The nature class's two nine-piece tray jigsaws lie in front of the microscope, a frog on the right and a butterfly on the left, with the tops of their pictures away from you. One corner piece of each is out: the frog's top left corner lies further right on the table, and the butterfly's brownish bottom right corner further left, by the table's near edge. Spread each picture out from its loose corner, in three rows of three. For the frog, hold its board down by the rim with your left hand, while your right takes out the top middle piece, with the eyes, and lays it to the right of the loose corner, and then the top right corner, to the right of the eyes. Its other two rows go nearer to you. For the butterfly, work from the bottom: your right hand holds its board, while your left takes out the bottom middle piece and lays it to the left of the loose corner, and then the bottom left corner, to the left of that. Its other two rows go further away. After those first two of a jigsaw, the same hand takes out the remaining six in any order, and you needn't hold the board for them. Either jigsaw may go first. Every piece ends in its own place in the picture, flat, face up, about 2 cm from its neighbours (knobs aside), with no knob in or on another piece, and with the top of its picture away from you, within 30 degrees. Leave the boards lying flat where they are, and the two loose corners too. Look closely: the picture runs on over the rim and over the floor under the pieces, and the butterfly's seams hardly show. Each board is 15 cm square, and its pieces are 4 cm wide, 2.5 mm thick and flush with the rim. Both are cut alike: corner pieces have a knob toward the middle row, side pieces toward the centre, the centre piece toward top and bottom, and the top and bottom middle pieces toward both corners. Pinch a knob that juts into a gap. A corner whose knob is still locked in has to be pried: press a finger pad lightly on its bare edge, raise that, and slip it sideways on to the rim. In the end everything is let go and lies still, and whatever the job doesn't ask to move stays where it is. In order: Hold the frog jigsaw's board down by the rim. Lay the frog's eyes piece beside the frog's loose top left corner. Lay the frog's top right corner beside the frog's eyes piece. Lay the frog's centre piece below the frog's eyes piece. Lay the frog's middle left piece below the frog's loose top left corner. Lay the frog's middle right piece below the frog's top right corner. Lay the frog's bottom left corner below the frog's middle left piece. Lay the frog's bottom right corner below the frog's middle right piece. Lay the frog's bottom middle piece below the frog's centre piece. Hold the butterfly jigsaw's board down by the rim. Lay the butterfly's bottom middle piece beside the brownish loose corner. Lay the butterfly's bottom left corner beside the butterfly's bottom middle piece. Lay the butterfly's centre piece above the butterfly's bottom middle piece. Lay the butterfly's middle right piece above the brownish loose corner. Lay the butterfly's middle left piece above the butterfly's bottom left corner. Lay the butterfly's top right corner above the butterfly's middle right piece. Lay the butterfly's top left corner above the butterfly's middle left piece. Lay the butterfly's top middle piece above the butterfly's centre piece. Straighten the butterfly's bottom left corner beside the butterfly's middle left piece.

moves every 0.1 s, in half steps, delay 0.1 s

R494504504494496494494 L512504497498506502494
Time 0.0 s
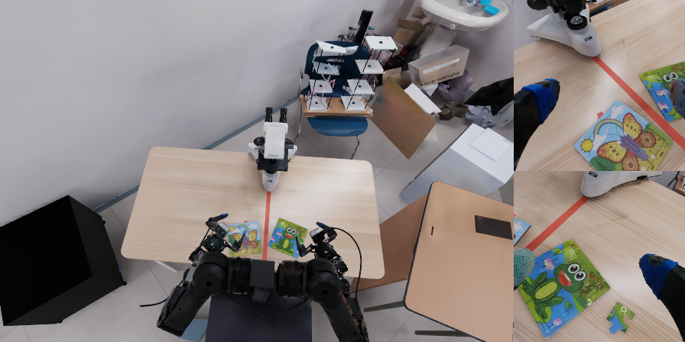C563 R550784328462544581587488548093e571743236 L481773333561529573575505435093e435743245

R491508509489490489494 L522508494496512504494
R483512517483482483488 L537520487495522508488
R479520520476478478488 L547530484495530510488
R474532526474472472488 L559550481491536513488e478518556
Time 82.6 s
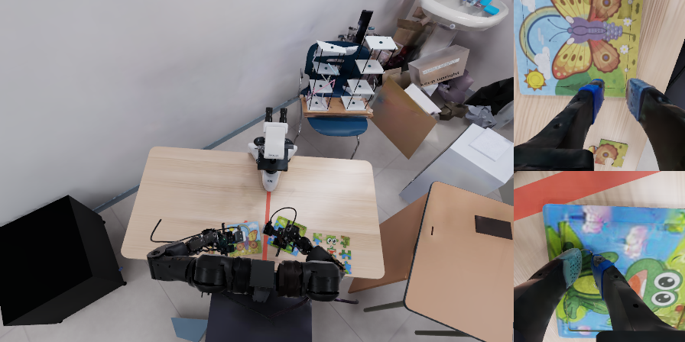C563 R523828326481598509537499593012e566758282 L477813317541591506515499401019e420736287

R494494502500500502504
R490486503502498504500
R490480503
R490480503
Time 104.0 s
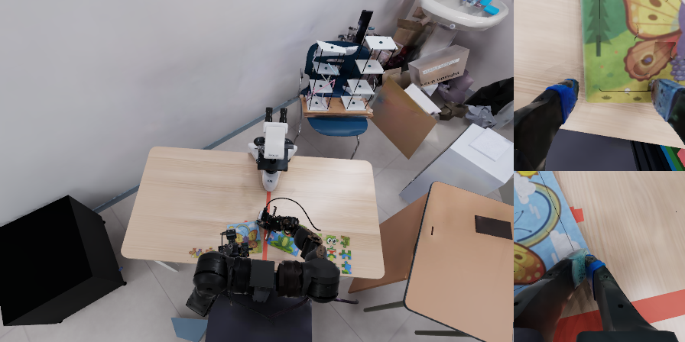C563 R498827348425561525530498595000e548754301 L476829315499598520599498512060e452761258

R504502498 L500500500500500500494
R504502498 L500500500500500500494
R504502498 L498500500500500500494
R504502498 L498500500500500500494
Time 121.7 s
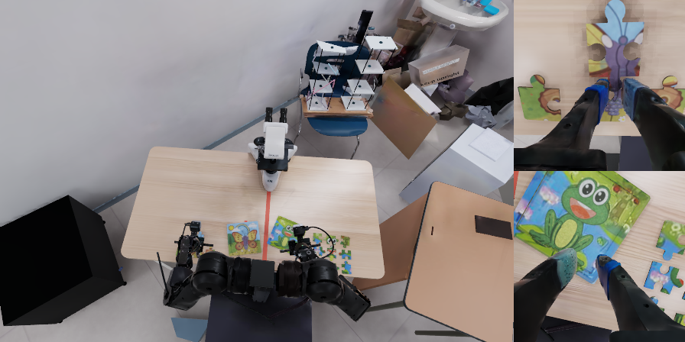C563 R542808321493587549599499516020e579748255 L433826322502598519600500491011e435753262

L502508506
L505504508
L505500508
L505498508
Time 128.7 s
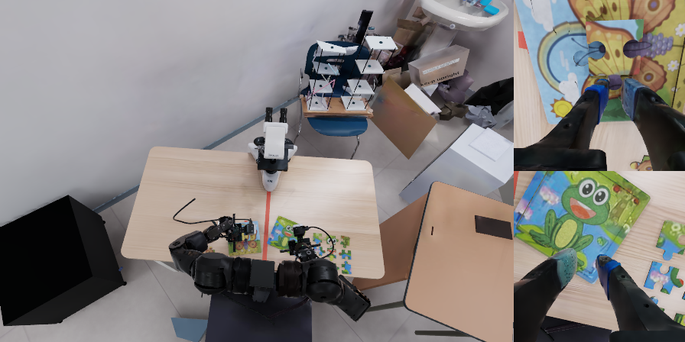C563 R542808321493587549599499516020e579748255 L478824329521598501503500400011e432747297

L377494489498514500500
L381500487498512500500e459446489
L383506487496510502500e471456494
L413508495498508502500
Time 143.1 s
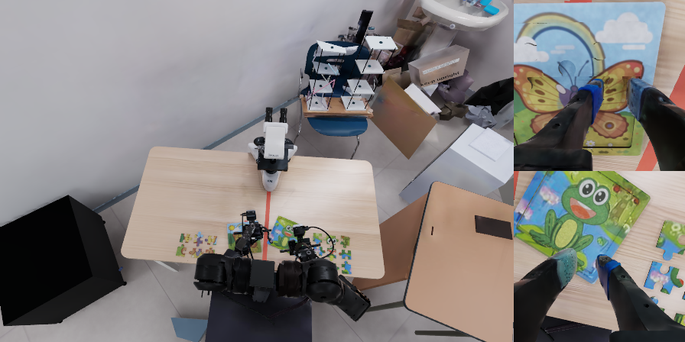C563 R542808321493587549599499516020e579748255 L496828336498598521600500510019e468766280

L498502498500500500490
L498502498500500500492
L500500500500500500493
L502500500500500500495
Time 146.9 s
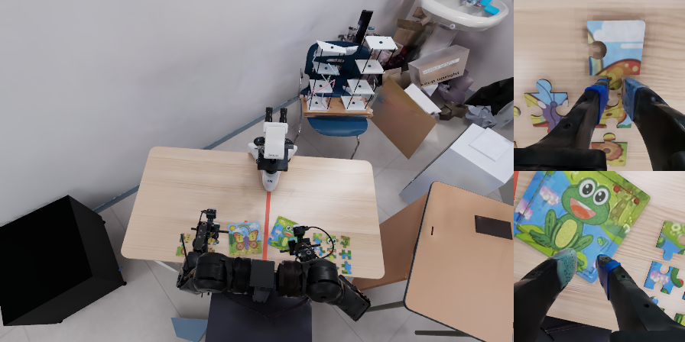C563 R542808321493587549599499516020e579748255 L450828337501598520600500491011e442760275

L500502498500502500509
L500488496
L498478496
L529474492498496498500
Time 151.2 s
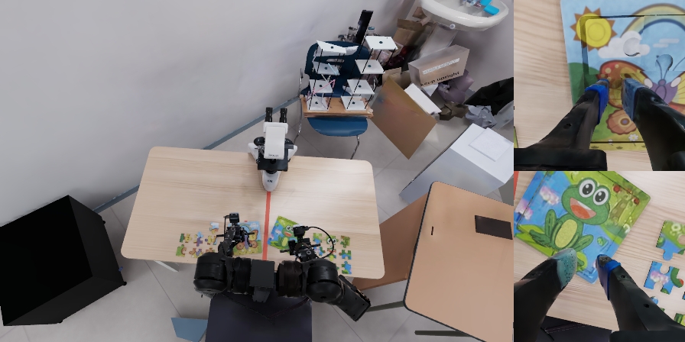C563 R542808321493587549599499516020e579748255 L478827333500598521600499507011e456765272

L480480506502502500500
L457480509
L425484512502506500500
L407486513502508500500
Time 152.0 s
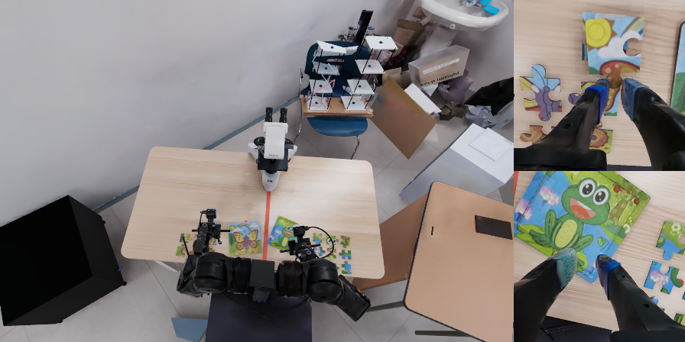C563 R542808321493587549599499516020e579748255 L445823336502598521600499497011e440759273

L377502513498506502500
L387500517502506502500
L419504514
L437508511500502500500
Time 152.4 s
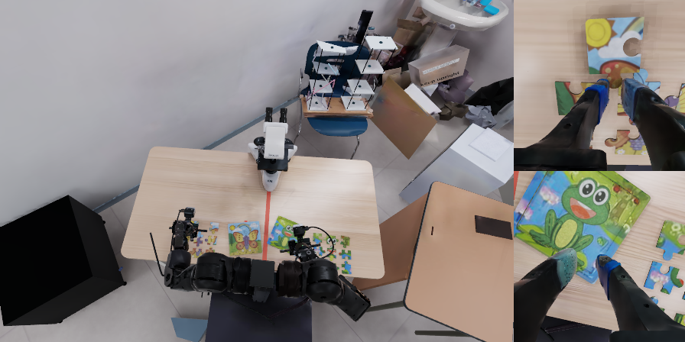C563 R542808321493587549599499516020e579748255 L424825337501598520600500492011e433754277

L471510510
L492512507
L504508506
L505504508
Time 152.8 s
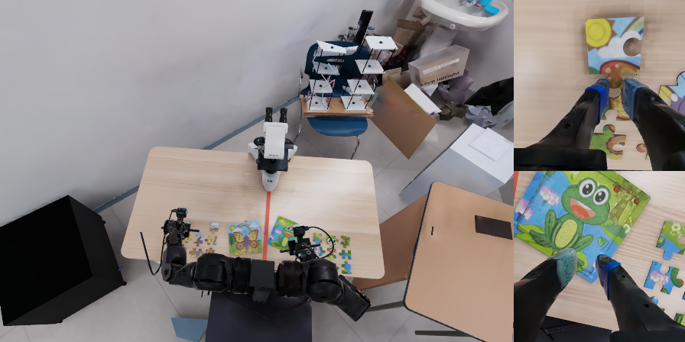C563 R542808321493587549599499516020e579748255 L417827338501598519600501492011e432753281

L507500508
L507498508
L507498508
L507498508
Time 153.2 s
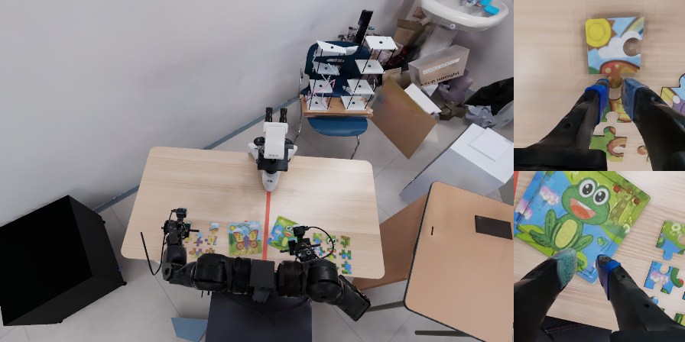C563 R542808321493587549599499516020e579748255 L417827338501598519600501492011e432753281

L507496508
L504498504
L502498504
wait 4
L500504502
L500506506
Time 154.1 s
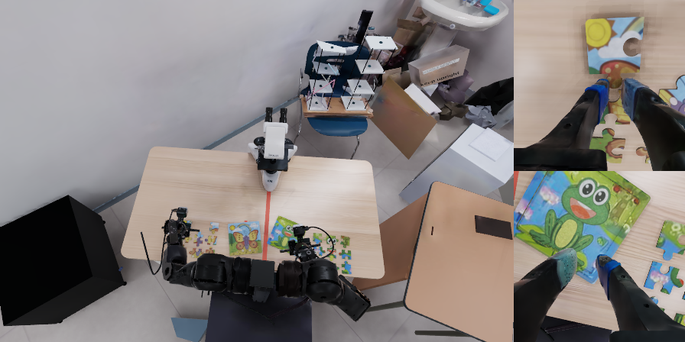C563 R542808321493587549599499516020e579748255 L417827339501598520600500491011e432753282

L498506502500500500514
L496502498498500500509
L496490496
L496476498
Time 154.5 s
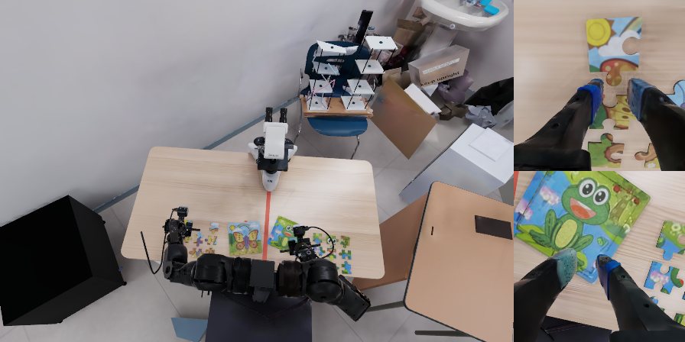C563 R542808321493587549599499516020e579748255 L418828340502598520600500490021e432753282

L516474503502508500500
L528480498500516502500
L558486498500530502500
L576490498500540502500
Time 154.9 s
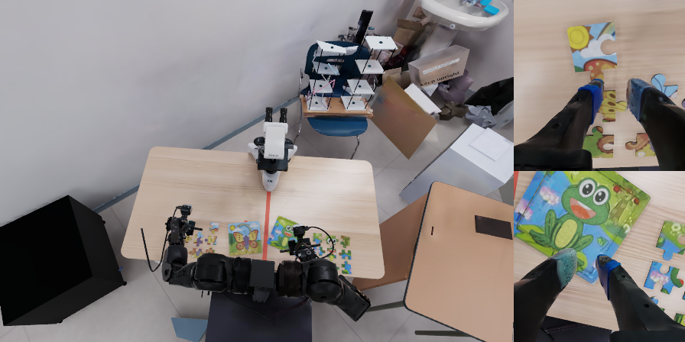C563 R542808321493587549599499516020e579748255 L423823340504598520598500481020e432753280

L594494499500550500500
L610496498500556500500
L624496499500564500500
L630496500500568498500
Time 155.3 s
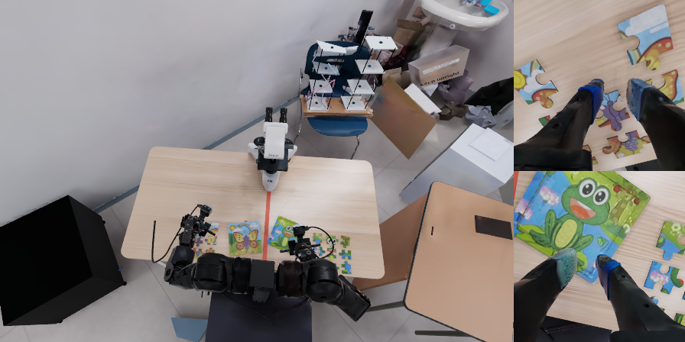C563 R542808321493587549599499516020e579748255 L446822339511598516582500442020e434755281

L633496506500568498500
L631498506500566500500
L625500506502564500500e527504558
L617500505502560500500e527498564
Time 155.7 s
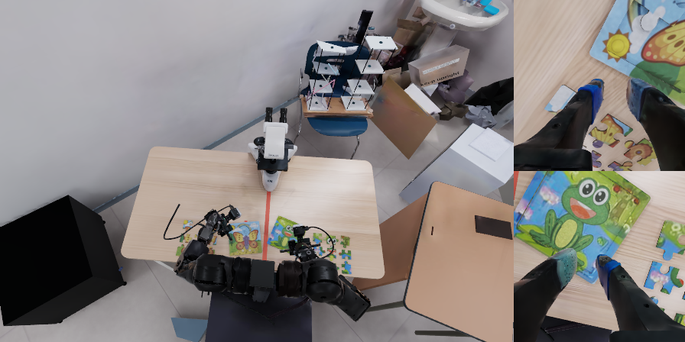C563 R542808321493587549599499516020e579748255 L470822340518598510551499414020e440758287

L596506503500552502500
L585508504500546502500
L564512503500534500500
L546516504500524500500e523490542
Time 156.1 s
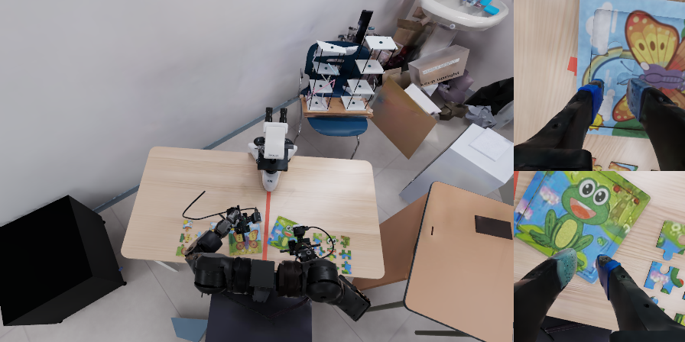C563 R542808321493587549599499516020e579748255 L490823340521598503516500401020e447758297

L518520501498512502500e507484534
L496518502
L492514503
L494510502
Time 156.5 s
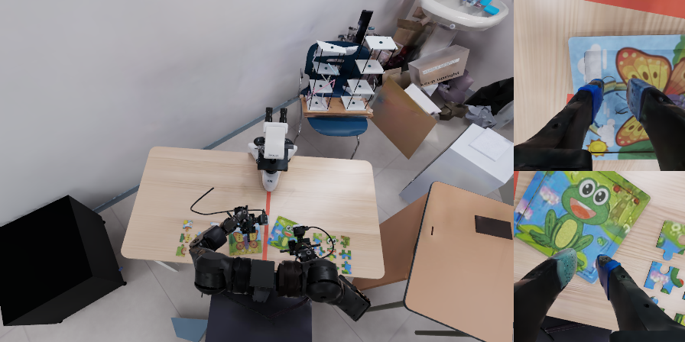C563 R542808321493587549599499516020e579748255 L495826340521598500507499400020e450757302

L492506503e493488515
L494504502e491488513
L494502504
L490502505
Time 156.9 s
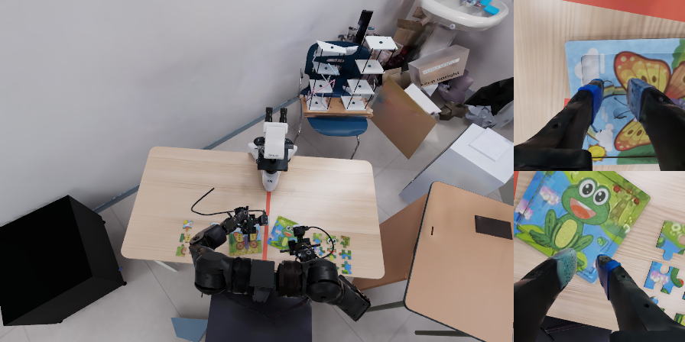C563 R542808321493587549599499516020e579748255 L496827340522598500507499400020e449755304

L492502503
L494502500
L496502500
hold
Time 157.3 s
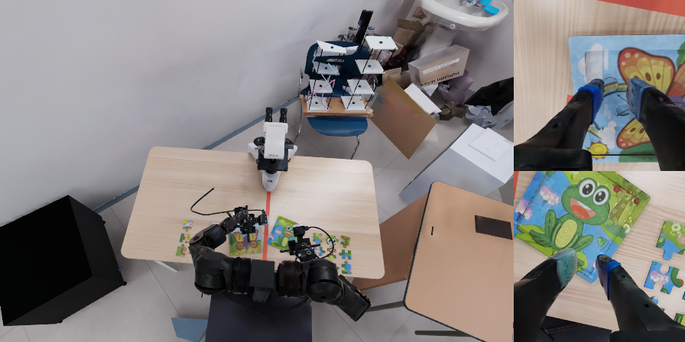C563 R542808321493587549599499516020e579748255 L495827340521598501507499400020e449755304

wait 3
L496502500
L492504499
L494506498
L498508500e493488515
L500508500e495486518
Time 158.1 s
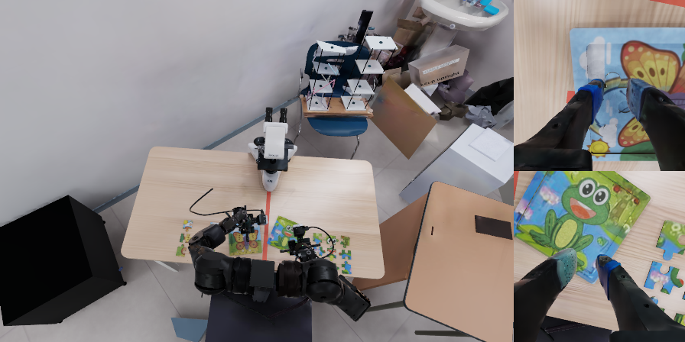C563 R542808321493587549599499516020e579748255 L494828339521598500508498400020e449755304

L496504504
L496504500
L498504500
hold
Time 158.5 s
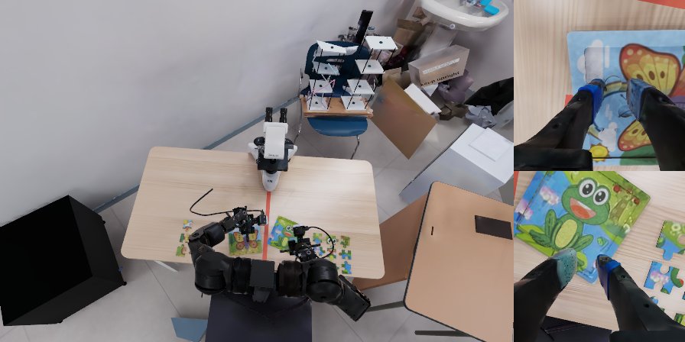C563 R542808321493587549599499516020e579748255 L494828340521598501507499400020e448753306

hold
hold
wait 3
L496500500500498502494
L498500500500498502494
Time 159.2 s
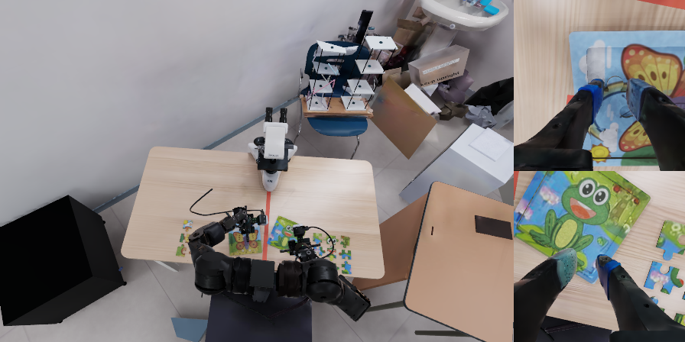C563 R542808321493587549599499516020e579748255 L494828341521598501508499400019e448753306

L498502498500500500490
L500502498500500500491
L498502498500500502493
L498502498500500500495
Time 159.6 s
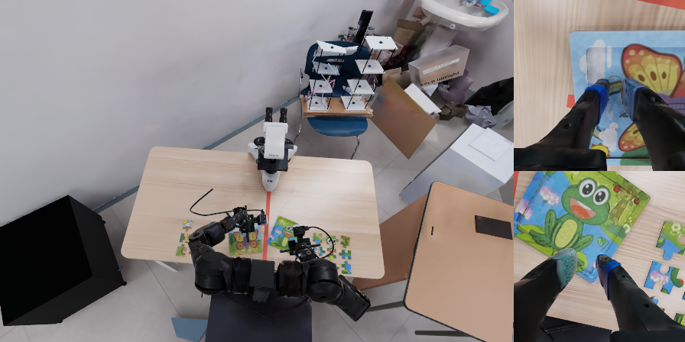C563 R542808321493587549599499516020e579748255 L494828341521598501508499400011e448753306

L500502498500500500495
L504494498500502500504
L510488497502504498500
L510482497
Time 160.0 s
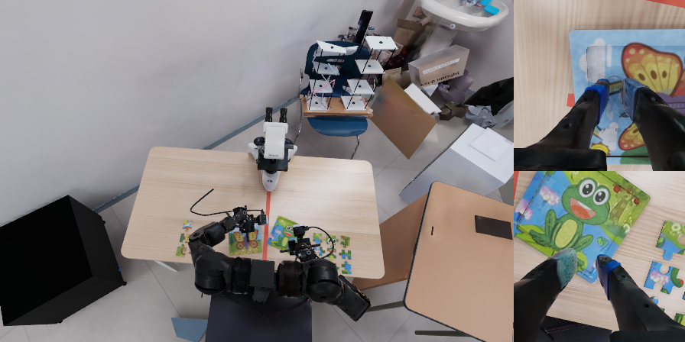C563 R542808321493587549599499516020e579748255 L494828341520598501508500400011e448753306

L510480499
L488478503
L470478504502502496500e462476505
L438482507504504498500e448468500
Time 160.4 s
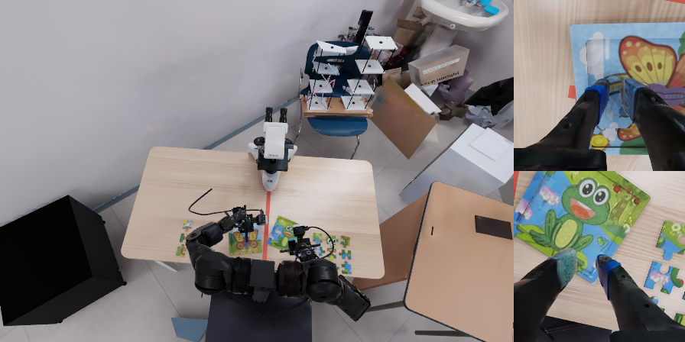C563 R542808321493587549599499516020e579748255 L492826340520598502507500400011e445752305

L422482508504508498500
L403486511504508500500
L394490510506508500500
L388492509506508500500
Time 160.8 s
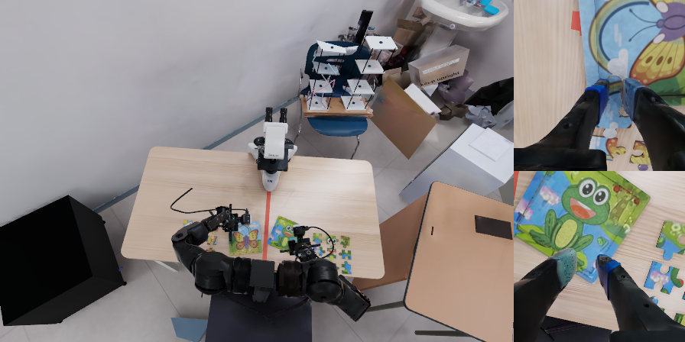C563 R542808321493587549599499516020e579748255 L474824341521598504503503400011e434745303

L386496507504508500500
L394500506502506500500
L404502507502504500500
L428506507
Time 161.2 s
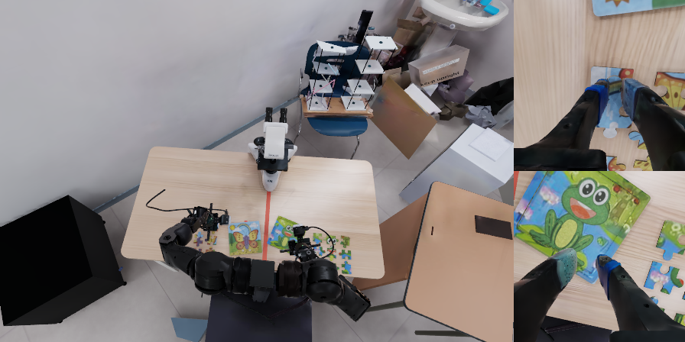C563 R542808321493587549599499516020e579748255 L451824343521598506497507400011e426739300

L446510508502500500500
L476510506
L496512504
L512508505
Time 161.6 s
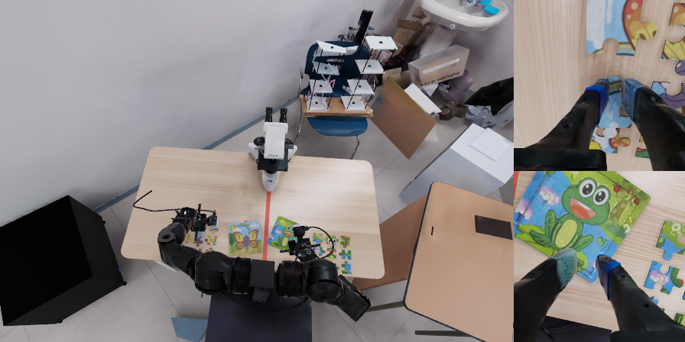C563 R542808321493587549599499516020e579748255 L440826343519598507497508400011e426738300

L510504503
L506500504e504510496
L508498503e504510494
L514498501500498494500
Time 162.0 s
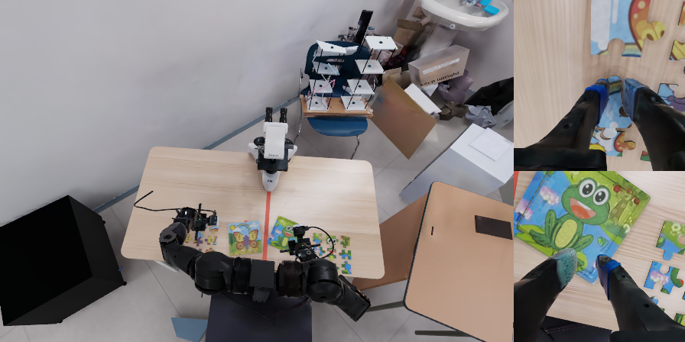C563 R542808321493587549599499516020e579748255 L440827344519598508496509401011e427739301

L512500499
L508498501
L506498502
hold
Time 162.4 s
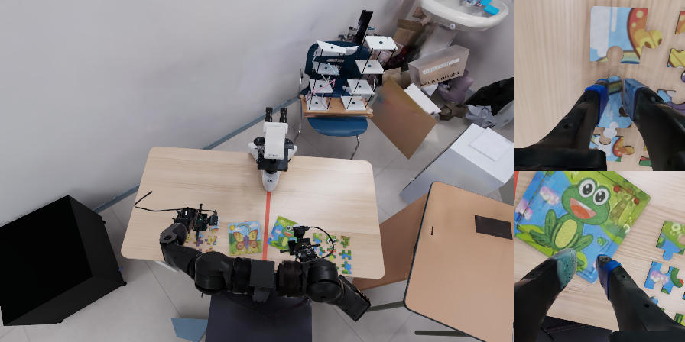C563 R542808321493587549599499516020e579748255 L441827344520598508497509400011e427740300

hold
hold
hold
L500504500
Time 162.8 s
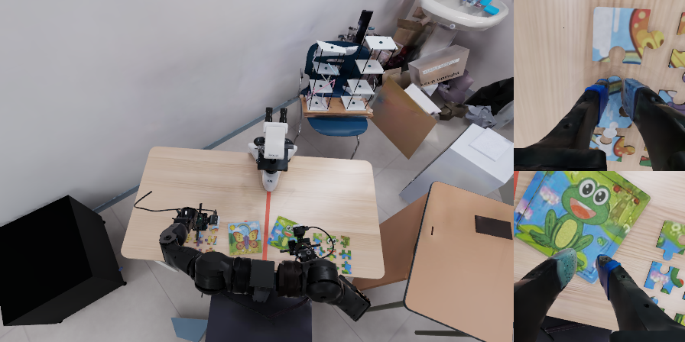C563 R542808321493587549599499516020e579748255 L441827344521598508497509400011e427740300

L498508500
L500506500500500500514
L496502500500500502509
L498488500
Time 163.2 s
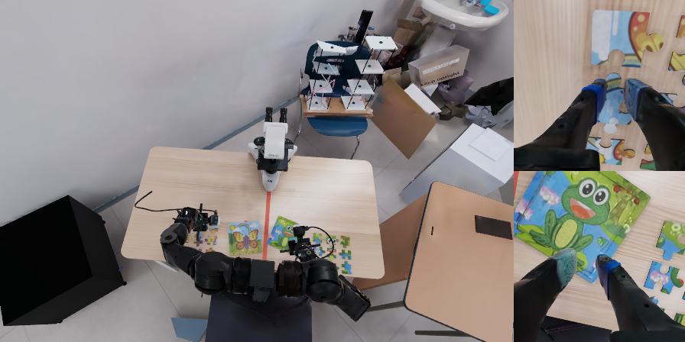C563 R542808321493587549599499516020e579748255 L442828344521597508497508400018e427740300

L498476500
L524472494500484496500
L541472487500468494500
L580466472499450490520
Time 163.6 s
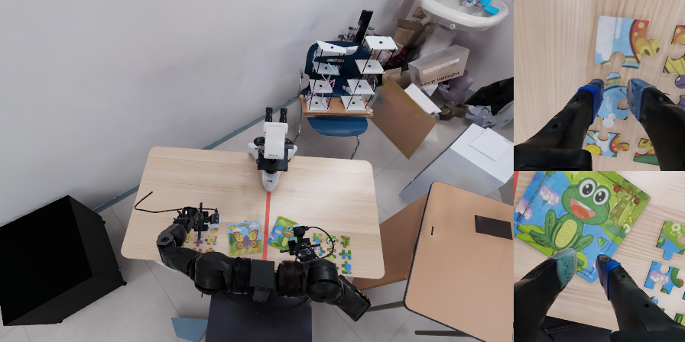C563 R542808321493587549599499516020e579748255 L445823343521597509509508401020e424739297

L602458466501434488520
L621454459501426486510
L627454454499420486500e508522477
L625462454499424484500
